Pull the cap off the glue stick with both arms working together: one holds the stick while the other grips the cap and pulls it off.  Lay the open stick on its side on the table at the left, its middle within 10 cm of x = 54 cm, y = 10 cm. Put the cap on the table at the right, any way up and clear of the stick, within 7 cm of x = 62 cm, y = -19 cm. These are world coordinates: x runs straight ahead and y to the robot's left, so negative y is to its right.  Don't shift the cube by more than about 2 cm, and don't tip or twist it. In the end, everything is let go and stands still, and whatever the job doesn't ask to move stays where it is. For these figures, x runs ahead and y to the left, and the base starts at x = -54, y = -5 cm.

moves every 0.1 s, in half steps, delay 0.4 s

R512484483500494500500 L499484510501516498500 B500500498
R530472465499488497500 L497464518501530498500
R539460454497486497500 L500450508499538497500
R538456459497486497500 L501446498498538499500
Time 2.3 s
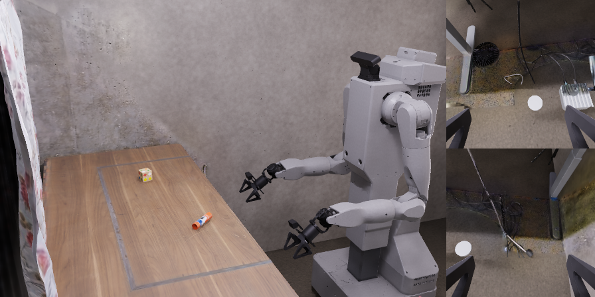C520 R528773792423561483468485593089e674745832 L570774656427561470474516595089e713744704 E500531

R539464462499486496495 L501448504497538497495
R540464458499486496495 L496446511499538497495
R540460458497486495495 L494442513498538499495
R540460458497486495500 L493444508498538499500
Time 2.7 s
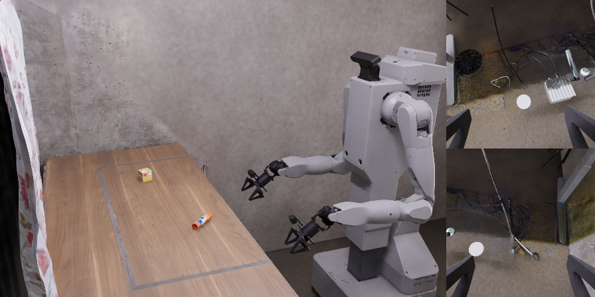C520 R533766783424561476460487591089e675745833 L570769661424564490499514599089e716741692 E500531

R540460458499486497500 L493444508498540499500
R538460457499486497500 L493444508500540500500
R538458457497484497500 L493442508500538500500
R536458459497484497500 L493444510498538499500
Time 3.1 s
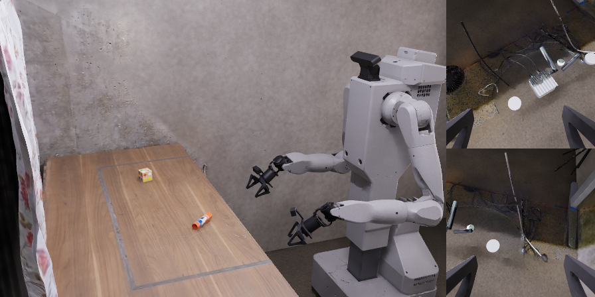C520 R539758775428562469452488587083e675744835 L570762665425566510523512597083e717736676 E500531

R536458459499486497494 L492446512498538499494
R536456457499486496494e502446507 L491446510500538500494e467412452
R539450456500486494495e504434501 L491440508500538500495e464402462
R536442457500486494500e501430503 L491432508500538500500
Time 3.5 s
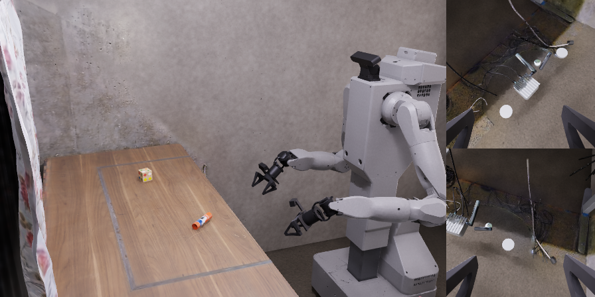C520 R546751766432563462444489582083e675744837 L570752670433567532550510586083e714727660 E500531

R536440457499486496500e499430504 L489426509500538500500
R534440458499486496500 L486426510500538500500
R536442459499486496500 L488430513500538500495
R536442457499486496500 L488432513499538502495
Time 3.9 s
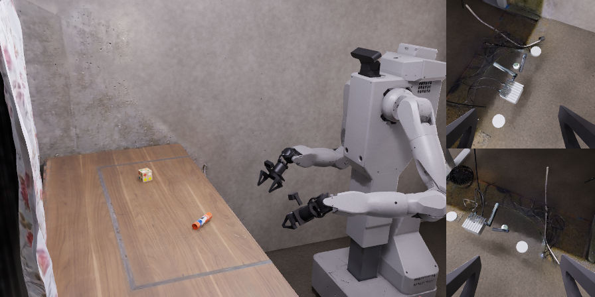C520 R553744757437563454436491576076e674738839 L570747675446567551573507568076e708715650 E500531

R536444459497486495494 L487430515502538501500
R536444457497486495494 L486432517502538501500
R534446458499486496495e495444496 L483434520502538501500
R533444462501486496500e502440486 L486436525502538501500
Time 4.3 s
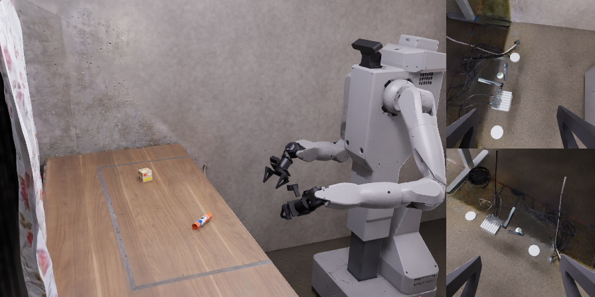C520 R559735748443564448428493569075e673728840 L570737678464567565589505545072e698701647 E500531

R532440458499488496500 L487432523502538501495
R540444452497486495500 L485430522502538501495
R537444455497486495495 L485430522502540501495
R531446461501486496495 L484434524504540501500e429428493
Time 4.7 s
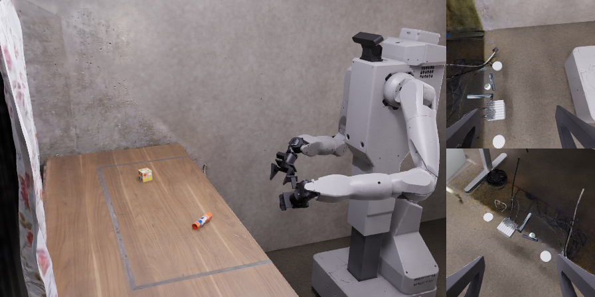C520 R566725739450564442421494561068e670719842 L571728682488567573599502515071e685689647 E500531

R528444463501486496500 L485438527504538501500e431430487
R526442464503484499500e342432579 L487434521502542501500e428436488
R529438461503482499500e353436557 L482430511499540502495
R534436456501480498500e368440534 L479430514501538503495
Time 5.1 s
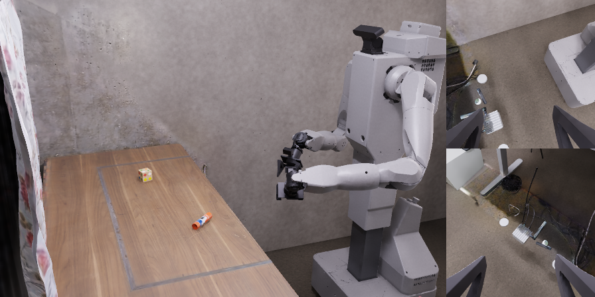C520 R574718728457563436416498554065e665712842 L571720685507566574600500490065e675680649 E500531

R524452470501486498500e410456520 L486452510501526503500e447414469
R511468485500492500500e449474509 L489464501499516502500e467438479
R499482497 L491474489499506502500e483464486
R501496504 L492480491
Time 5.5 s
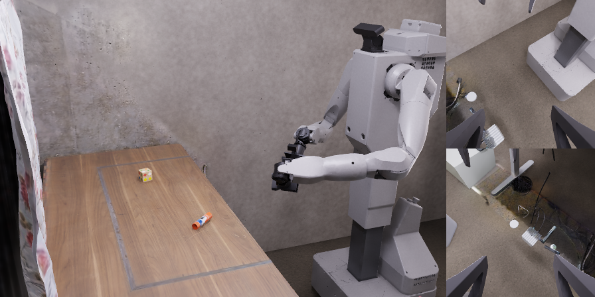C520 R578711722463564433412499548063e646704852 L570712690527565571594498465061e663669647 E500531

R510502501 L496490499
R508502500 L499494504
R508502500 L499494504
R506500502 L499496504
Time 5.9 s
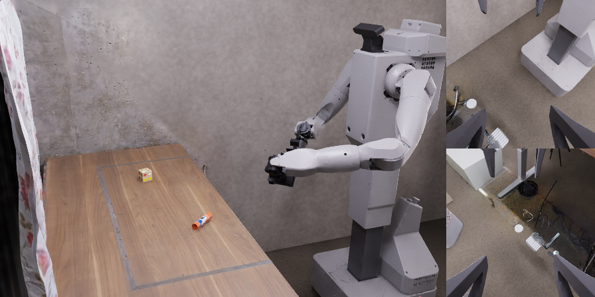C520 R579705718466564431410499544063e635699853 L568706691533565569590499457060e657660643 E500531

R504498501 L499496504
L499496504
hold
hold
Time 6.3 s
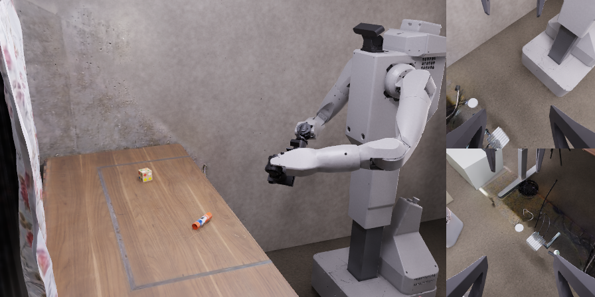C520 R580705718466564431410499544063e636699853 L568706690533565569590499457060e657660643 E500531

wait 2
B504502499
B509505499
B513508498
B516510498
B517511498
B517511498
B517510498
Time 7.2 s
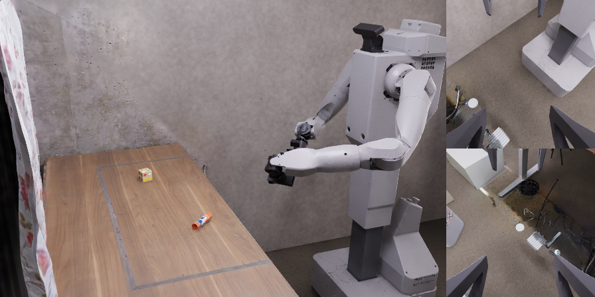C520 R580705718466564431410499543063e635699853 L568706690533565569590499457060e657660643 E500531

B517510497
B518510497
B518511498
B518511498
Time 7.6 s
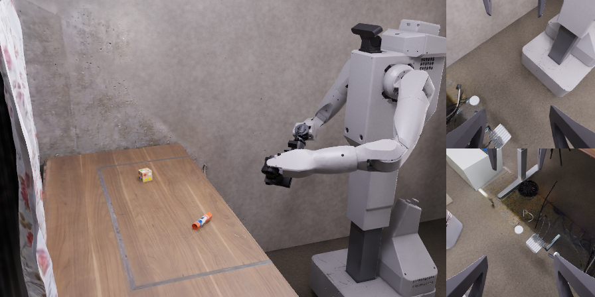C520 R576705715466564431410500544063e633699850 L564706687533565569590499457060e653660639 E500531

B518511498
B517511498
B517511497
B517511497
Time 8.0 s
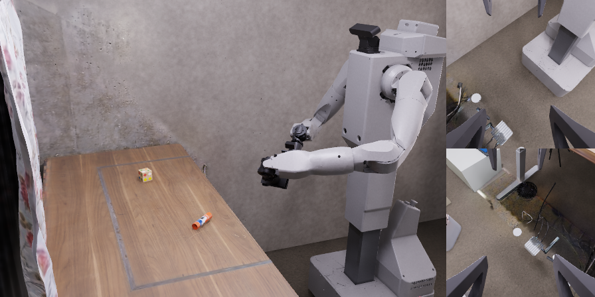C520 R573705712466564431410500544063e630699847 L561706684534565568590499456060e649660636 E500531

B517511497
B518511498
B518511498
B518511498
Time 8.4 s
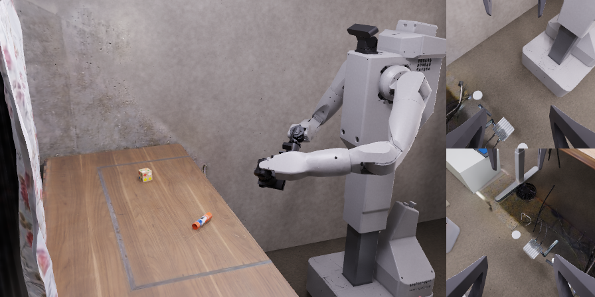C520 R569705708465564431411500545063e627699843 L556706681534565568590499456060e645660632 E500531

B518511498
B517511498
B517510498
B517510497
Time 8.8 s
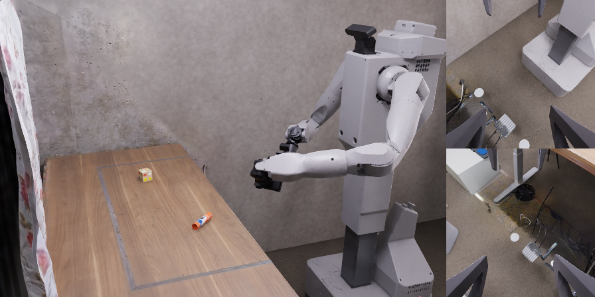C520 R566705706465564432411500545063e624699840 L553706678534565568589499455060e641660629 E500531

B517510498
B518511498
B518511498
B518511497
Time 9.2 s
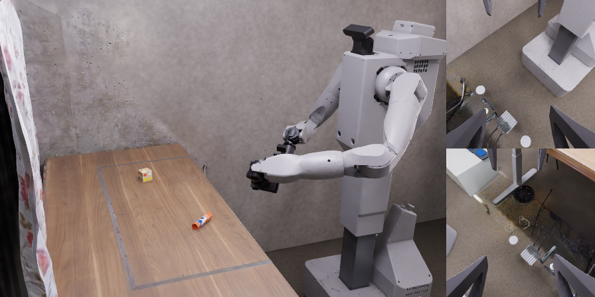C520 R562705702465564432411500545063e621699836 L550706675535565568589499455060e637660625 E500531

B518511497
B517511497
B517511498
B517511498
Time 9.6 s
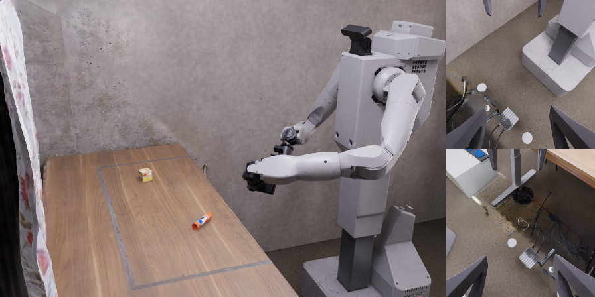C520 R558705699464564432411500546063e618699833 L545706671535565568589499455060e633660622 E500531

B517511498
B517511498
B518511498
B518511498
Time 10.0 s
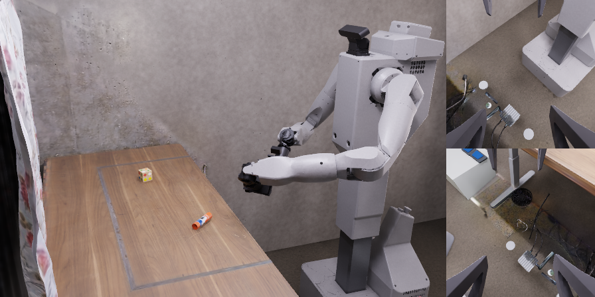C520 R555705696464564432411500546063e615699829 L542706668535565568589499454060e629660618 E500531

B518511498
B518511497
B517511497
B517511497
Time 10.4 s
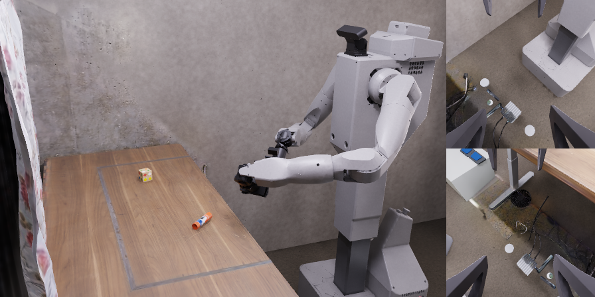C520 R551705693464564432412500547063e612699826 L538706666536565567589499454060e626660615 E500531

B517510498
B517510498
B517510498
B518511498
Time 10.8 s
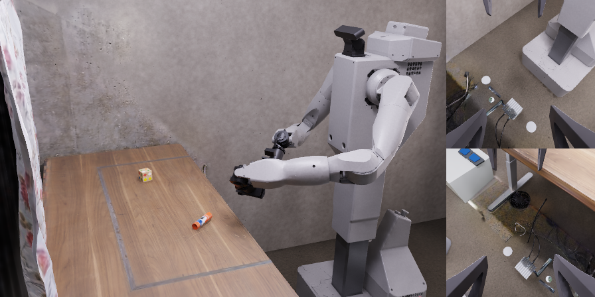C520 R548705690463564432412500547063e609699823 L534706663536565567588499453060e621660612 E500531

B518511498
B518511498
B518511498
B517511497
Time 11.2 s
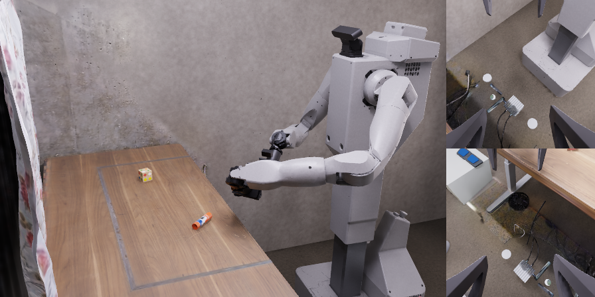C520 R544705687463564433412500548063e606699820 L531706660536565567588499453060e618660608 E500531

B517511497
B517511498
B517511498
B518511498
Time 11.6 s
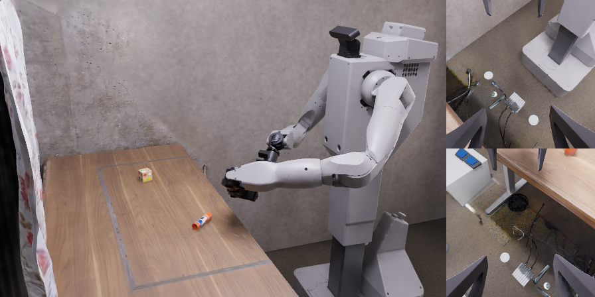C520 R540705684463564433412500548063e603699816 L527706657537565567588499453060e614660605 E500531

B518511498
B518511497
B517511497
B517511498
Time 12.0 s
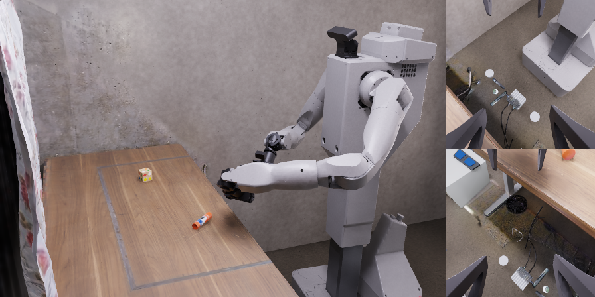C520 R537705681463564433412500548063e600699813 L523706654537565567588499452060e610660602 E500531

B517511498
B517511498
B518511497
B518511497
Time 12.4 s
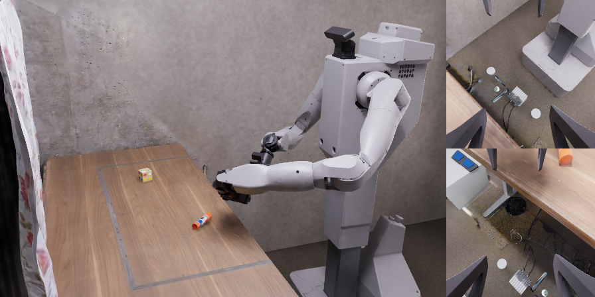C520 R533705678462564433413500549063e597699810 L519706651537565567588499452060e605660598 E500531

B518511498
B517511498
B517510498
B517510498
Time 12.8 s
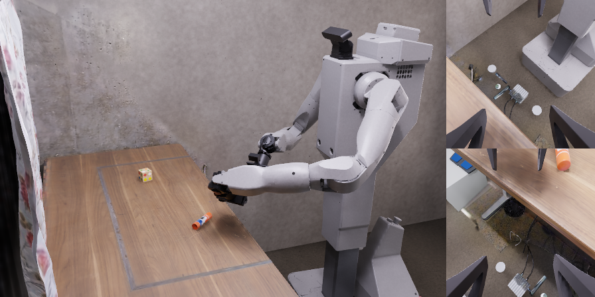C520 R529705675462564433413500549063e593699806 L515706648538565566587499451060e601660595 E500531

B517510497
B518511497
B518511498
B518511498
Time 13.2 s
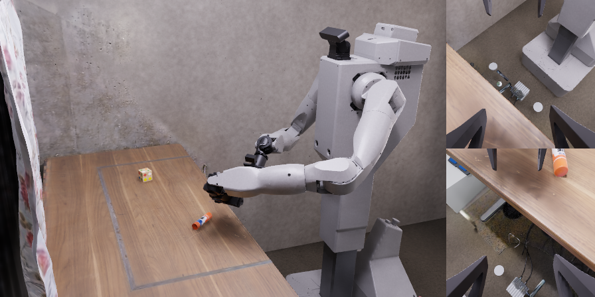C520 R525705672462564433413500550063e590699803 L511706645538565566587499451060e597660591 E500531

B518511498
B517511498
B517511498
B517511498
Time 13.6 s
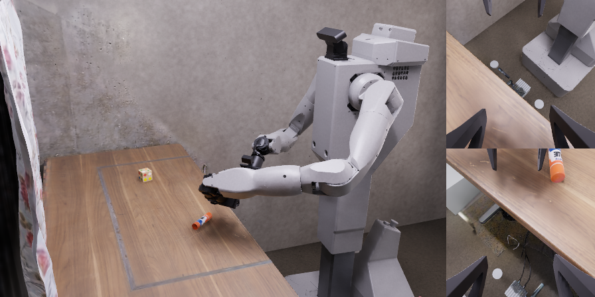C520 R522705669461564434413500550063e587699800 L508706642538565566587499451060e593660589 E500531

B517511497
B517511497
B517511498
B518511498
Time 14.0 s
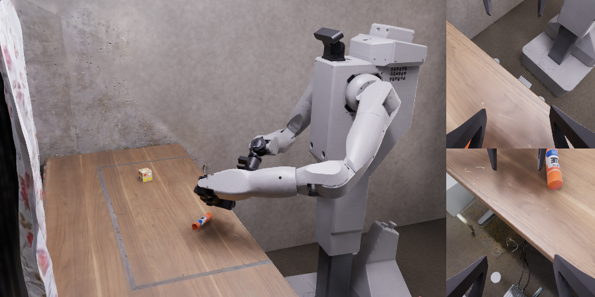C520 R518705666461564434414500550063e584699797 L504706639538565566587499450060e589660585 E500531

B518511498
B518511498
B517511497
B517511497
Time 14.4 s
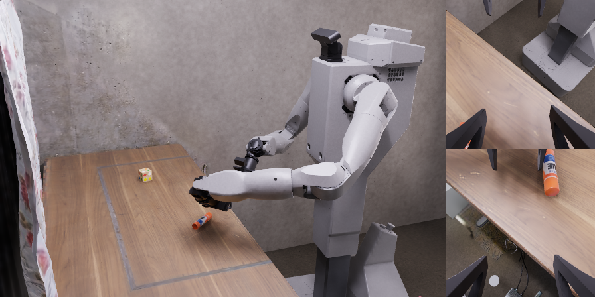C520 R514705664461564434414500551063e581699794 L500706637539565566586499450060e585660582 E500531

B517511498
B517511498
B518511498
B518511498
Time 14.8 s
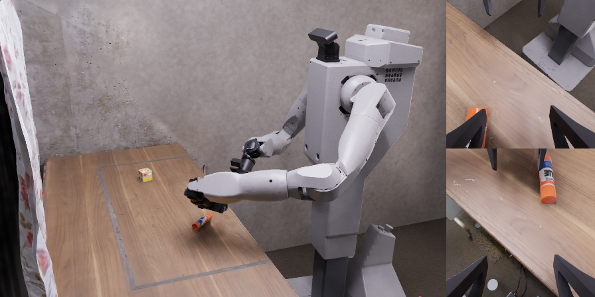C520 R511705661460564434414500551063e578699790 L496706634539565566586499449060e581660579 E500531

B518511497
B517511497
B517511498
B517511498
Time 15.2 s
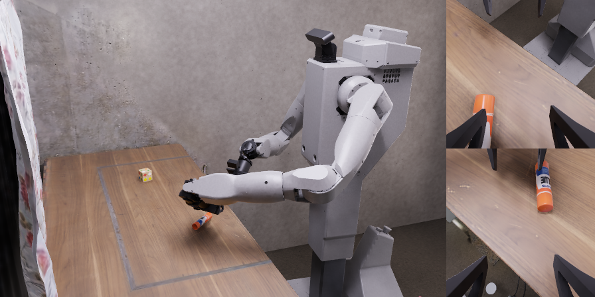C520 R507705658460564434414500551063e575699787 L492706631539565565586499449060e577660576 E500531

B517511498
B518511498
B518511498
B518511498
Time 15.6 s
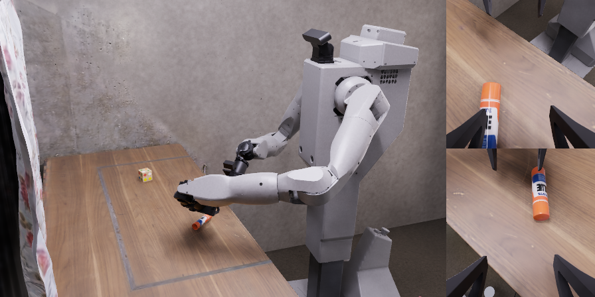C520 R503705655460564434415500552063e571699784 L488706628540565565586499449060e572660572 E500531

B517511497
B517511497
B517510497
B517510498
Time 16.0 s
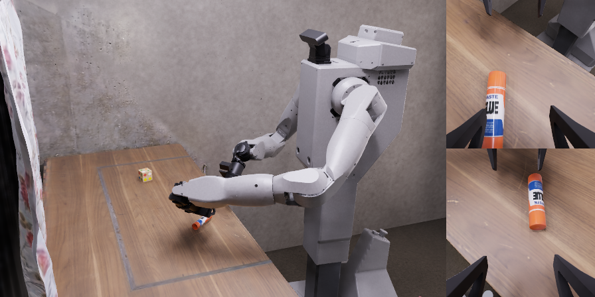C520 R499705652460564435415500552063e568699781 L484706625540565565586499448060e568660569 E500531

B517511498
B518511498
B518511498
B518511498
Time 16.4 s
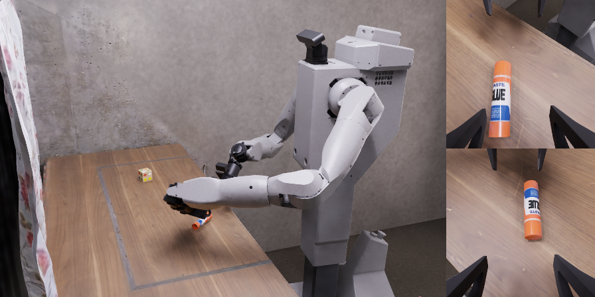C520 R495705649459564435415500553063e565699778 L480706623540565565585499448060e564660566 E500531

B517511498
B517511497
B513508498
B509506499
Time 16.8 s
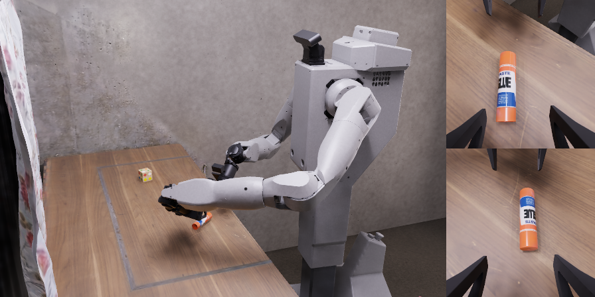C520 R492705647459564435415500553063e562699775 L476706620540565565585499447060e560660563 E500531

B505503499
hold
hold
hold
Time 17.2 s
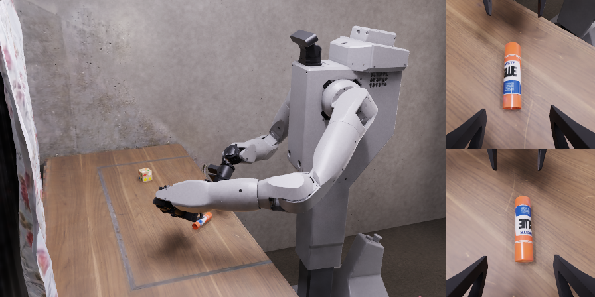C520 R488705644459564435415500553063e559699772 L473706618541565564585499447060e556660560 E500531

hold
R494506491500500500494 L508504514
R489516484500500500494 L513510529
R484530479500500500494e467484500 L521520542500500500495e502486490
R482534476e460478505 L524530547498500498495e500482488
R481516490 L518516526
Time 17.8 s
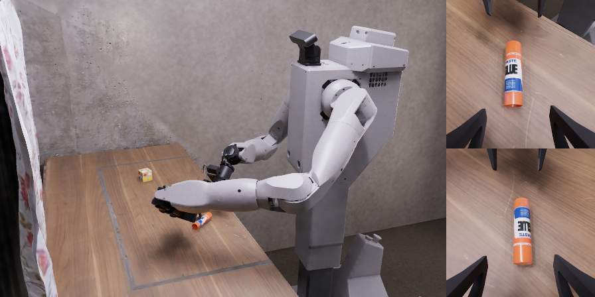C520 R487706644459564435415500553062e558699771 L472706617541565565585500447060e555660560 E500531

R477514504 L502506513
R488522500e477482512 L502516513
R493524495e473478513 L507526518e495486495
R492520501 L505522515e491478492
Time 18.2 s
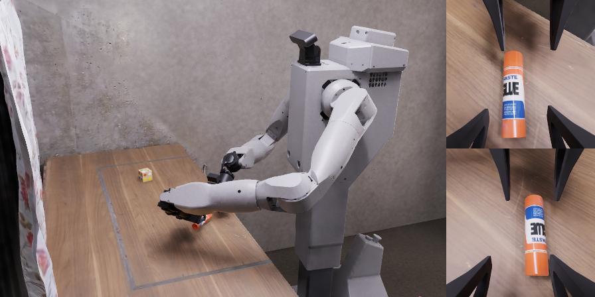C520 R486713639460565435415501552055e554697771 L478713627543564564584498446055e556659559 E500531

R483508505501500504494 L505516505498500500495
R491510502502500502494 L492502501502498502495
R496510501 L496506501
R498510500e477480512 L498512502e493484497
